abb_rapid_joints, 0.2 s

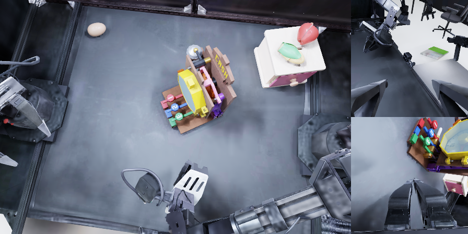R joints 32 31 -12 -38 93 56, -110 -41 112, 69 5 -72, 70 -32 64, 0. L joints -11 -65 52 -31 45 24, -121 269 295, -54 -72 -45, -84 53 15, 66. Camera -128 -18 718, 23 4 -97, 13 -99 -1
T_ROB_R: MoveAbsJ [31.7,31.5,-12.2,-37.9,92.7,55.6], vmax, fine, tool0;
T_ROB_R: g_MoveTo 0.0;
T_ROB_L: MoveAbsJ [-10.7,-64.8,52.2,-30.7,45.3,24.3], vmax, fine, tool0;
T_ROB_L: g_MoveTo 66.1;

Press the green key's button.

T_ROB_L: MoveAbsJ [-10.4,-64.0,52.6,-31.0,45.3,24.3], vmax, fine, tool0;
T_ROB_L: g_MoveTo 67.2;
